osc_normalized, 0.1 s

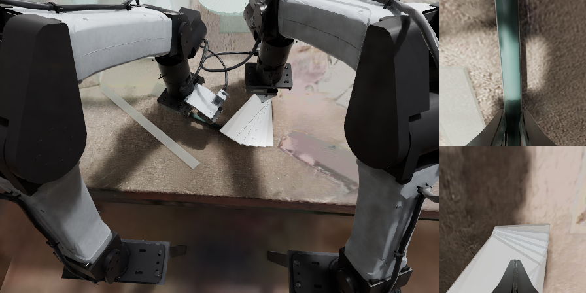R 393 -71 33, 1 0 -100, 1 -100 0, 0. L 351 119 25, 1 0 -100, -91 41 -1, 13. Camera 46 4 525, 39 5 -92, 6 -100 -3

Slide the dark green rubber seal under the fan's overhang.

[0.000, 0.000, 0.000, 0.000, 0.000, 0.000, 1.00, -0.005, -0.020, -0.004, 0.002, -0.004, -0.001, 0.85]
